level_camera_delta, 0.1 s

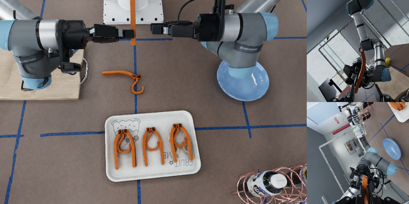R -36 511 427, 100 0 5, -2 87 50, 10. L 35 510 452, -100 1 -6, -4 66 75, 44. Camera 814, 5 91 42, 100 -6 0

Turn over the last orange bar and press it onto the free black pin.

R500500500500500500491 L474472524501504501481
